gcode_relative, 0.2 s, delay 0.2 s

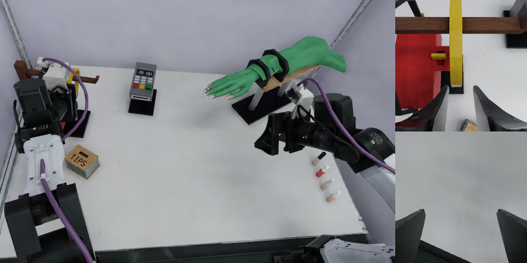R 278 -157 265, 66 36 -66, 33 -93 -18, 88. L 442 381 196, 92 -13 -37, -13 -99 3, 32. Camera -118 200 859, 56 -21 -80, -11 -98 18

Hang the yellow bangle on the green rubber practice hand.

T2 G91 G1 X0.1 Y0.1 Z0.8 A0.1 B0.2 C0.0 S31.7
